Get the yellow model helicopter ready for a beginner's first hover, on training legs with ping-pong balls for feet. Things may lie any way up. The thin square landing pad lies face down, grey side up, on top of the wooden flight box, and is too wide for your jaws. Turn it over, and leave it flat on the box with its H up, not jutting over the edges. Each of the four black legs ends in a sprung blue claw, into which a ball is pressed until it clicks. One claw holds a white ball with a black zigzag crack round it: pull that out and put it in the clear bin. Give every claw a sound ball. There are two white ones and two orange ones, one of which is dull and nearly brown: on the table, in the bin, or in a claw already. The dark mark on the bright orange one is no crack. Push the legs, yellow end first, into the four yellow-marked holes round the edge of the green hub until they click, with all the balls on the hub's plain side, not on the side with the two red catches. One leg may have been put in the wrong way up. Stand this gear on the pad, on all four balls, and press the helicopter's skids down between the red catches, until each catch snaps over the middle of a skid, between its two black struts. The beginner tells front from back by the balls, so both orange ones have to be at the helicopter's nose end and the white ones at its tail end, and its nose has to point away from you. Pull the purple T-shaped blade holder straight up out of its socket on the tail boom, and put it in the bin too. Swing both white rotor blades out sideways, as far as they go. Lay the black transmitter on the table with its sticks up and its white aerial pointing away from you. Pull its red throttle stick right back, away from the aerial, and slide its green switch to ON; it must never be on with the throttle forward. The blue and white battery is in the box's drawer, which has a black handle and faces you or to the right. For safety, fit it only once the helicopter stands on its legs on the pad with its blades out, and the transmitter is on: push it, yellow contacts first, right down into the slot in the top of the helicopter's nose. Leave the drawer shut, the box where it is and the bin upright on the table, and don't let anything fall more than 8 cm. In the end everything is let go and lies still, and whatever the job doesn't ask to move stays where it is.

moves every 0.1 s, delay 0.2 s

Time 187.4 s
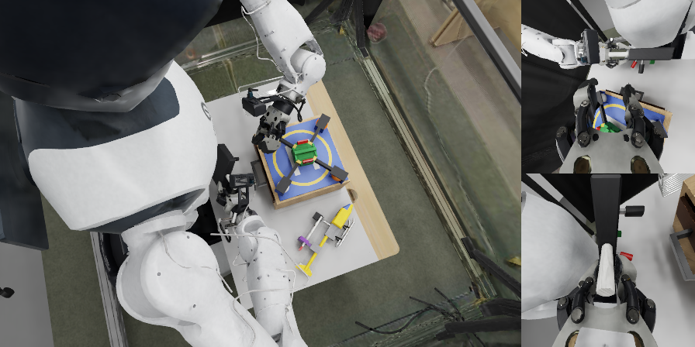C574 R471726308452538579583548528025e512651199 L499699325452543424446554564044e480618406

R509483503506489486490e501494497
R511482504507490486490e500494496
R511482504507490487490
R512482503507489486490
R514482503507489485490
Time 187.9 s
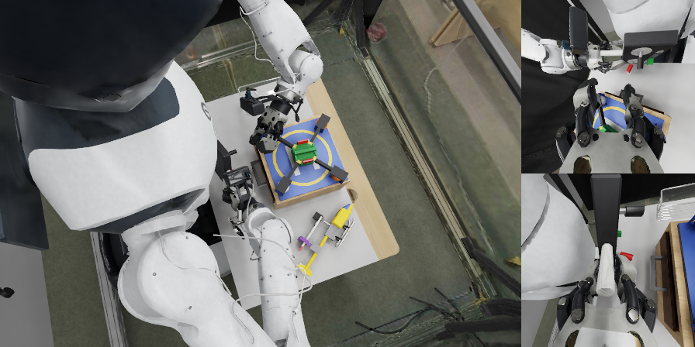C574 R476719309447543573585523548025e513647198 L499699325452543423446554564044e480619407

R515482503506490486490
R515481504506490486490
R515482503506490486490
R513483502506491489490
R510486502505493491490
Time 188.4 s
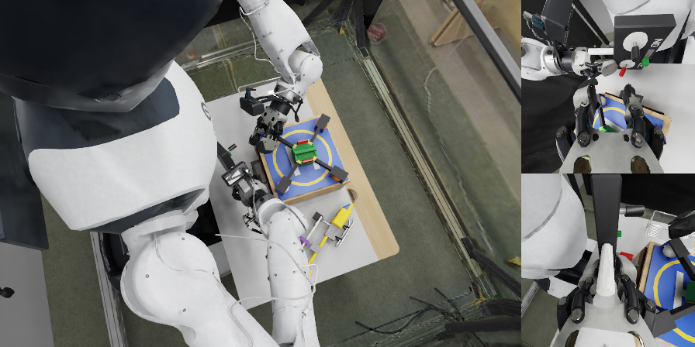C574 R483711311446549568576495564025e516642198 L499699325452542423446554564044e480619407

R507488501503495493490
R505489500502496495490
R504491499502496495490
R503492499502497496490
R503492499502497496490
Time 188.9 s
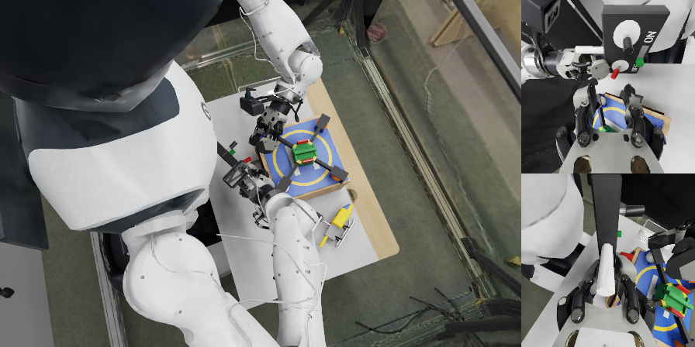C574 R488706311446552566569483570025e517640198 L499699325452542423446554564044e480619407

R503492499502497496490
R502492500502497497490
R501495500501498498490
R500497500
R499498499
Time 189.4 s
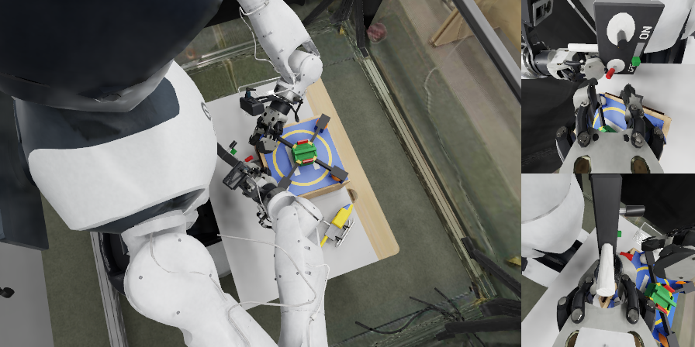C574 R489704311446554565565477572025e517638197 L499699325452542423446554564044e480619407

R499498499
R499498499
R499498500
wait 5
L494504492500501499500
L488508485499502498500
L484510485498502498500
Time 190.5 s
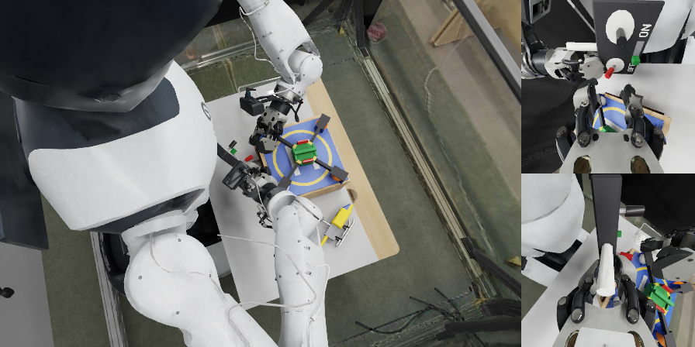C574 R489703311446554565565477573025e517638197 L498700324453543423446555564044e480620407

L484510490498502498500
L488509500
L492510509
L493511512
L491511511
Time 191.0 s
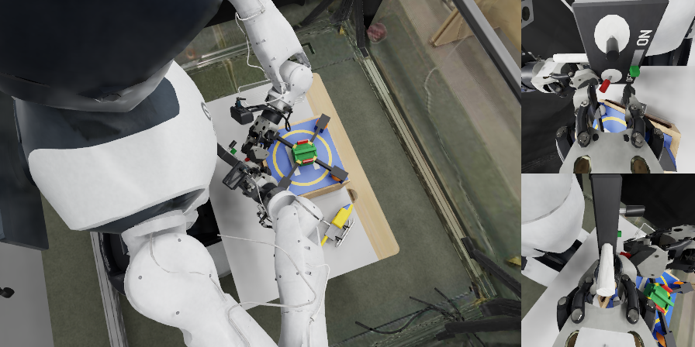C574 R489703311446554565564477573025e517638197 L492704320452541423449559563044e479622407

L494507507
L494507506
L493507506
L493508506
L496505504
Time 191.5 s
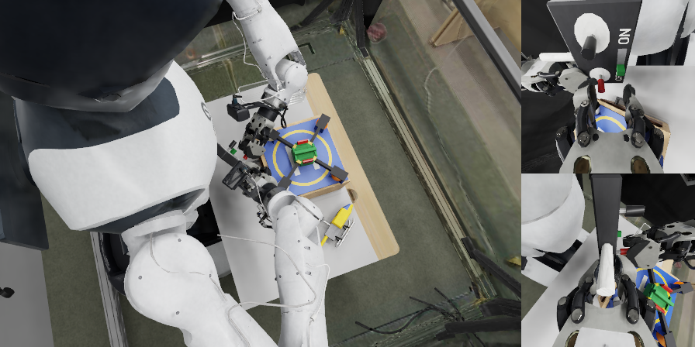C574 R489703311446554565565477573025e517638197 L489707324452541423449558563044e477623408

L498504503
L498503502
L501500498
L505496495
L504496495
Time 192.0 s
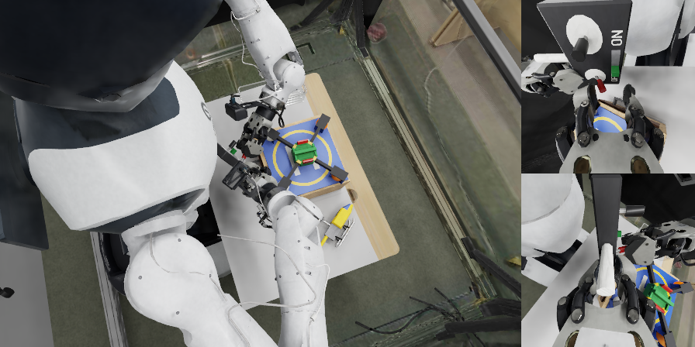C574 R489703311446554565565477573025e517638197 L488708324452541423449558563044e477624409

L503498498
hold
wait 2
R494490498505500506490 L511498509498500497500
R489481497510500513490 L521496519494500494500
R491482495510500514490 L516496520491499490493
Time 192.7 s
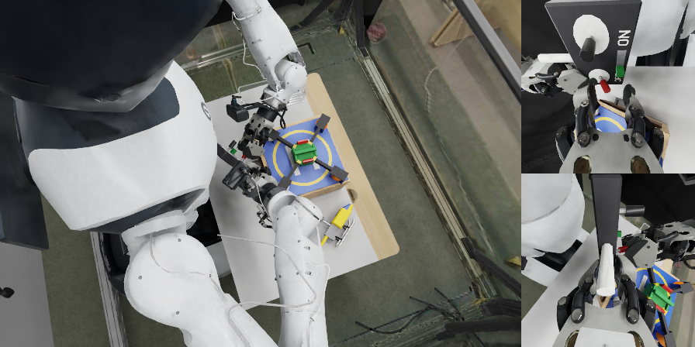C574 R488701311444549567565476572025e517638197 L490706324451541423450560563044e476623409

R494485495510501514490 L503497514488499488493
R497487496510501514490 L493492511487500488491
R499490495509501514490 L490488511487500488495
R502493497510501515490 L491482509487499487493
R504496498510501515490 L491479507487499487495
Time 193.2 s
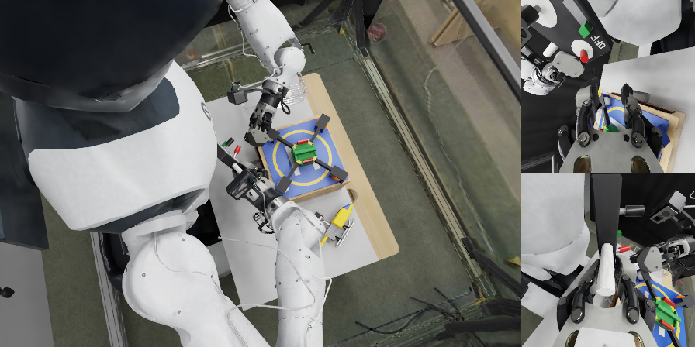C574 R485691310435518574571480567025e515640195 L493702331460533415466581548034e470624414

R507502498509501514490 L494475502487500487492
R508505499508501512490 L497475499489500488494
R506507499505501509490 L499482498493499491500
R505508499504501506490 L501486498495499493500
R505509498503500505490 L501487497496500494500
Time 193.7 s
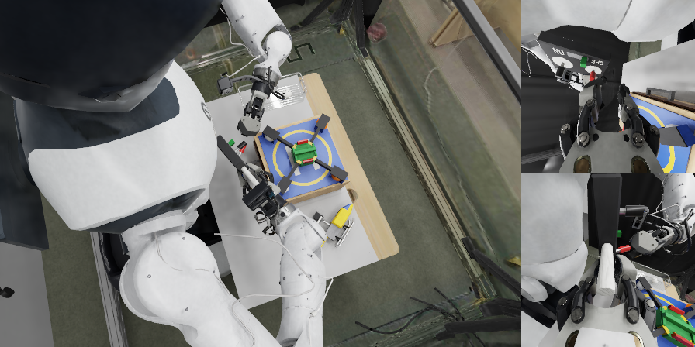C574 R489689310436490576577486563025e516646200 L490690332467523408484594530025e461622421

R504509498502500505490 L502488497496500495500
R503507499502500504490 L502490497497500496500
R501506499502500503490 L502492498498500497500
R501505499501500503490 L501493498498500496500
R501505499501500503490 L501493499498500496500
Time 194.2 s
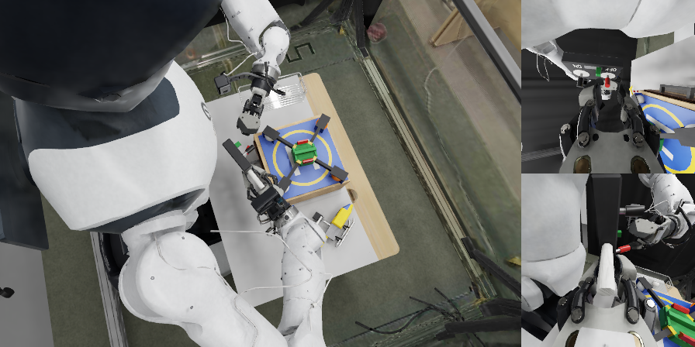C574 R491691309437481576578487561025e516650203 L491685330469520407492597524025e459621422

R501505499501500503490 L501493499498500497500
R501505499501500502490 L501494499498500497500
R500504499 L500497499
R499503499
R498502499
